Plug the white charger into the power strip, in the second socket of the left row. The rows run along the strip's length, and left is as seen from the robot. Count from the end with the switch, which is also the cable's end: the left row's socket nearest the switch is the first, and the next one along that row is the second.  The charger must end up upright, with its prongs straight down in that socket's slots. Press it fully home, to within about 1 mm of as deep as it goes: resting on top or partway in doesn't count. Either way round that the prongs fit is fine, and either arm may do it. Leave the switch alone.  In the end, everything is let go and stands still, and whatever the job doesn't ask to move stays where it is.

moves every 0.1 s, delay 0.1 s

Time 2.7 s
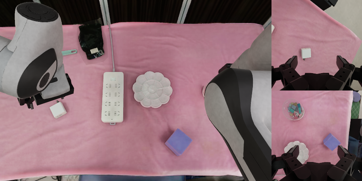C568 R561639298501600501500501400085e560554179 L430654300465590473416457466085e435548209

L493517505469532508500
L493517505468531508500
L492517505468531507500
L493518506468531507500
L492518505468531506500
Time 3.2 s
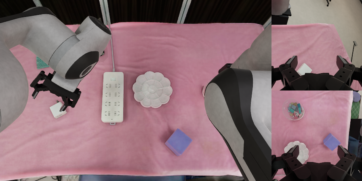C568 R561639298501600501500501400085e560554179 L426663301434562459426451546085e442550236

L492520506469533505500
L493521506470534503500
L493521505473536502500
L492523506474537500500
L492524505479539498500
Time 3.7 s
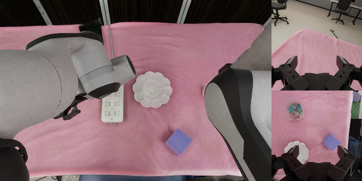C568 R561639298501600501500501400085e560554179 L423674304411541483477490597085e447553246

L492524505482539497500
L493523504486540495500
L493524504489540494500
L493525504494539492500
L493525504497537491500
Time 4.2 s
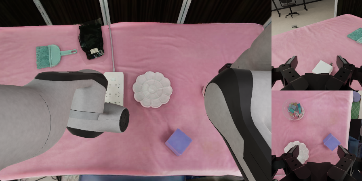C568 R561639298501600501500501400085e560554179 L421687307421550536547512587085e444550238

L495521504500531491500
L496519504501526492500
L497515503502519494500
L498513502502515495500
L500510503502510496500
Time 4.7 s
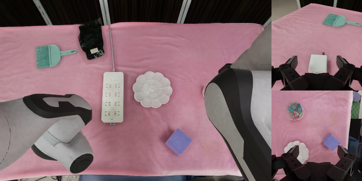C568 R561639298501600501500501400085e560554179 L420695308450557565581503559085e438549235

L499508502502507497500
L498503501501503499500
hold
hold
hold
